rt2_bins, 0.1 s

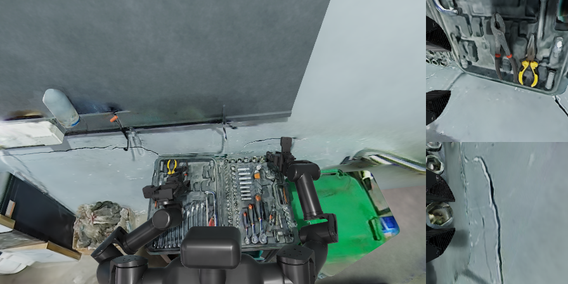R 665 -353 259, 72 6 -69, -1 -100 -10, 37. L 495 115 370, 70 -25 -67, 72 17 68, 55. Camera -85 -8 1469, 57 -1 -82, -4 -100 -1

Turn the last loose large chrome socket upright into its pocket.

0 128 127 127 126 130 128 192 128 131 128 128 128 128 120
